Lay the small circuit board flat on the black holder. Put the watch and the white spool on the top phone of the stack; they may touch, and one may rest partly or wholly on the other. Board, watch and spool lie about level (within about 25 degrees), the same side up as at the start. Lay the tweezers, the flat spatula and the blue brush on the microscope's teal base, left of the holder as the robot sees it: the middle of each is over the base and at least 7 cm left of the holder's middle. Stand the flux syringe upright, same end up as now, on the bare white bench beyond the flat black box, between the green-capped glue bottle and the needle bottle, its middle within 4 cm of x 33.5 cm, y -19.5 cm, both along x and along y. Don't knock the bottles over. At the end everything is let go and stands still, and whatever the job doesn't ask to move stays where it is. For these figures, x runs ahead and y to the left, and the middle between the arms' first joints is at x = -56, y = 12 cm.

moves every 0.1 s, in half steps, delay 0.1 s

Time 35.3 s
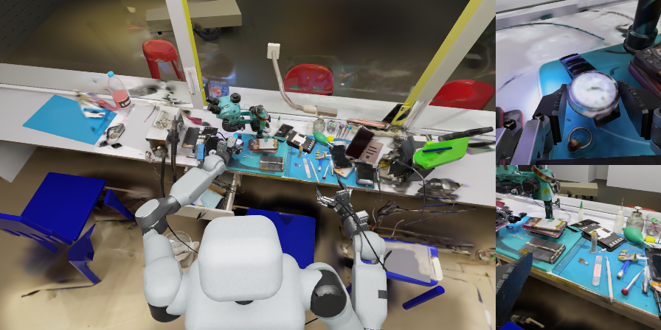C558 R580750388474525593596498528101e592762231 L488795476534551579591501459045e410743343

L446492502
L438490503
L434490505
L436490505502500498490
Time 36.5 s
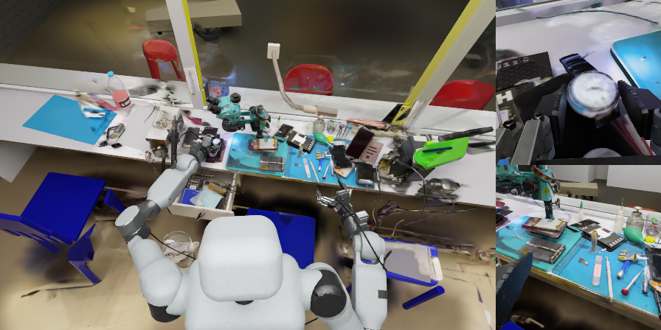C558 R580750388474525593596498528101e592762231 L456794478535550579591500459045e396740335

L482508501
L486512499
L488512499
L488512499
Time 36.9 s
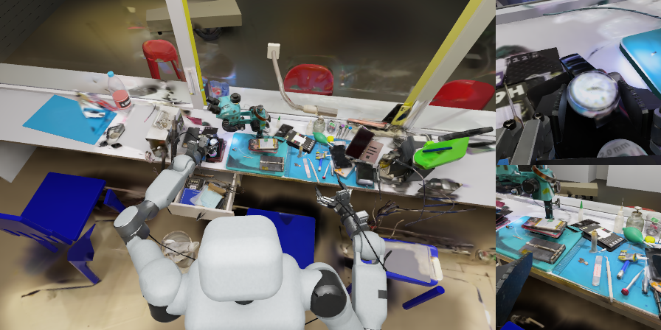C558 R580750388474525593596498528101e592762231 L454795478535550579591500459045e395740335

L490512501
L496514500
L498514500
L502514498
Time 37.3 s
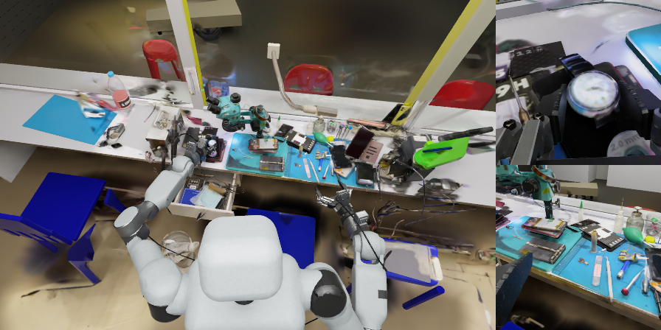C558 R580750388474525593596498528101e592762231 L452798478535550579592500460045e395740335

L502514500
L502512500500500500514
L502506500500500500513
L500502500500500500510
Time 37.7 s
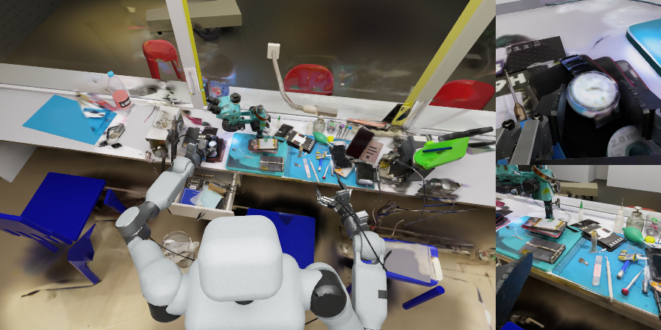C558 R580750388474525593596498528101e592762231 L452800478535550579592500460054e396741335

hold
hold
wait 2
R497508514500500500489 L497486490
R494518529500502500489 L495470482
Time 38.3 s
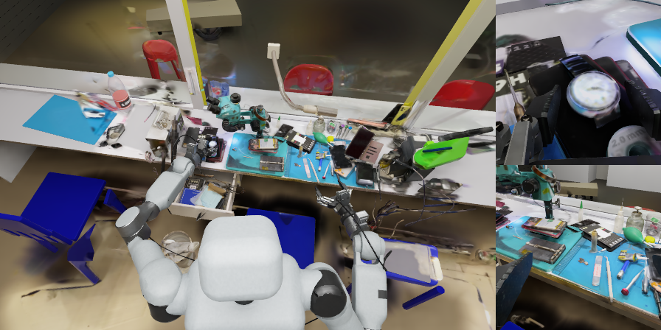C558 R580751388474525593596498527100e592762232 L452799478535550579592500460056e395741334

R491528545498504500482 L488456469
R488534555498506500488e541498541 L489450459
R484536559496508500483e545496545 L488454447
R482542555494508500488 L490460441500498498500
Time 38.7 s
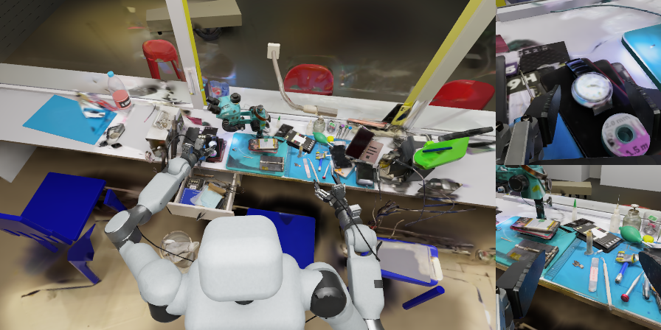C558 R579756397479526594597498523081e596764239 L449792471534550580592501460056e388739328

R482538557496508502482 L489470435500492500500
R484538559496510502488e521514561 L491474432500492500500e464506443
R484538559494510500482e525508562 L497476432500494498500e468506444
R482538557494508498488 L489476435500492500500
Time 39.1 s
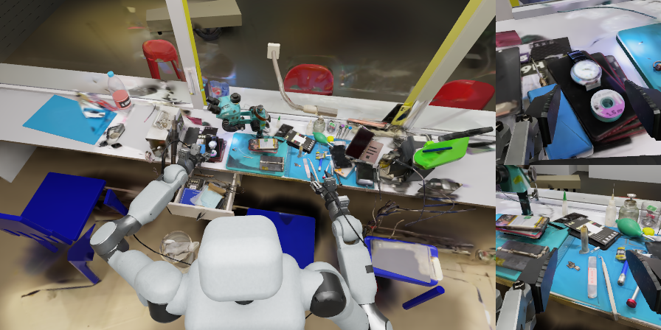C558 R577764409486529595599499515061e600767250 L445786459529550581594500466056e379738318

R484538559496508500482 L492478440500494500500
R484538559496510502488 L496480444500494500500
R486540559494510502492e503512566 L492484452500494500500
R484536559496510500500e509506568 L497484456500496500500
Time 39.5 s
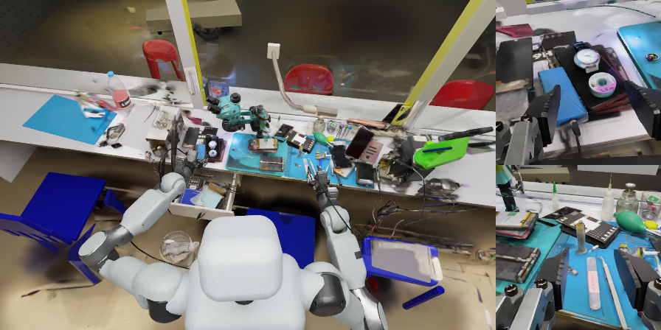C558 R575771421493532595600500508042e599772263 L442782448524550583596501471056e374736309

R488536559496510498500 L493486464500496500500
R484538557496510500500 L496486468500496500500
R488534553496508500500e488510559 L496490472
R487532547496508500500e498502556 L496490474500498498500
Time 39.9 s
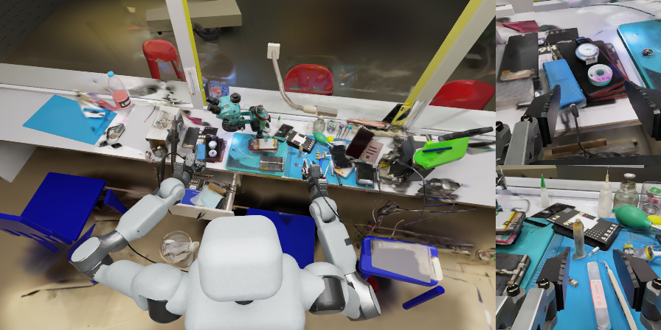C558 R572778432500534594600500500041e597775275 L441779441522550584597501474056e371734304

R493524543496506500500 L494492476
R489524537496504500500 L495492480
R494520533 L497494482
R492520527498502500500e506494530 L497494484
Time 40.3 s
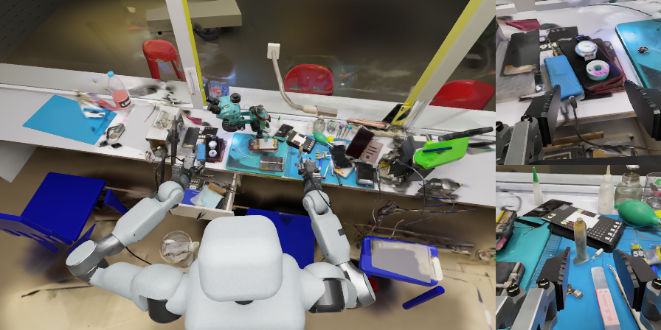C558 R571783440504537593600500496041e596775284 L440778437521550584597500475056e369732301

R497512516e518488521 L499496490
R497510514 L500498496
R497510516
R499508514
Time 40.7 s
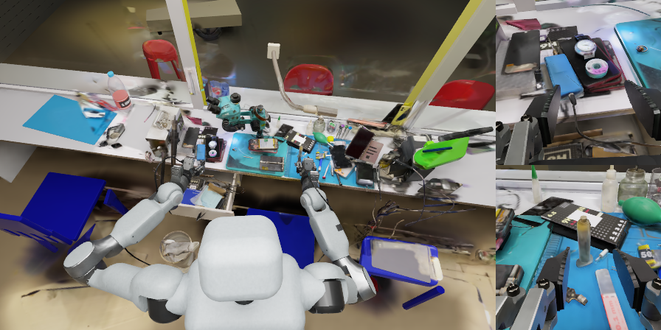C558 R570786444505537593600499495041e597774288 L440778435521550584597500475056e368732300

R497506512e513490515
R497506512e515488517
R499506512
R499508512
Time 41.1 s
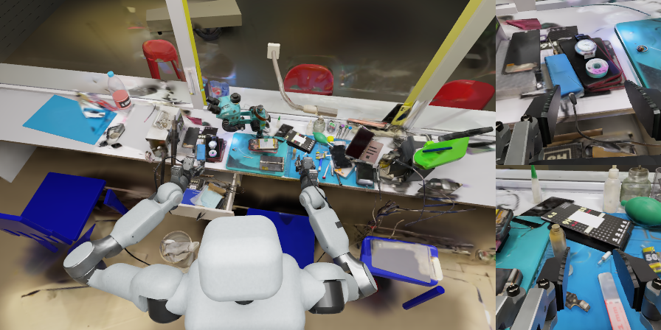C558 R569787446505537593600500495041e598773291 L440778435521550584597500475056e368732300

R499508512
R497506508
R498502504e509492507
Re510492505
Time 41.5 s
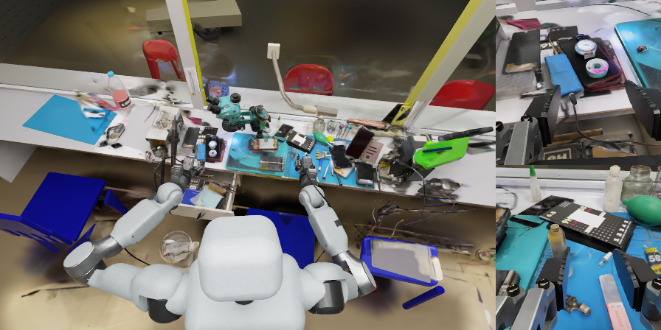C558 R569788448504537593600500495041e598773292 L440778435521550584597500475056e368732300

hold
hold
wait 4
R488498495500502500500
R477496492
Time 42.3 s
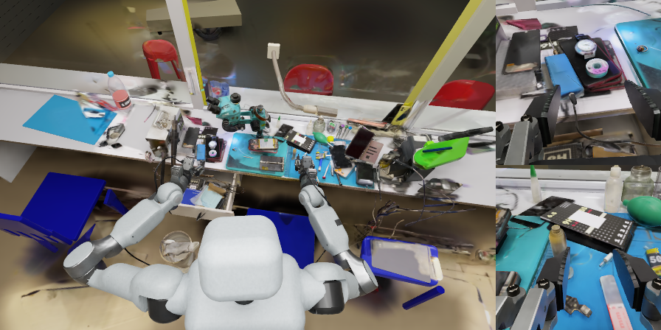C558 R570788448506537593600499494041e599773293 L440778435521550584597500475056e368732300

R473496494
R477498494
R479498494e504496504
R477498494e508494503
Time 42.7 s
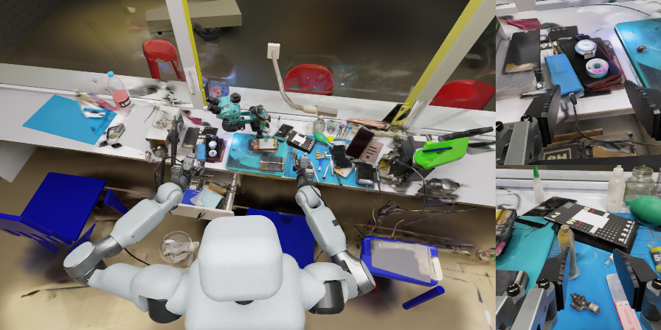C558 R565788446506538593600500494041e597773293 L440778435521550584597500475056e368732300

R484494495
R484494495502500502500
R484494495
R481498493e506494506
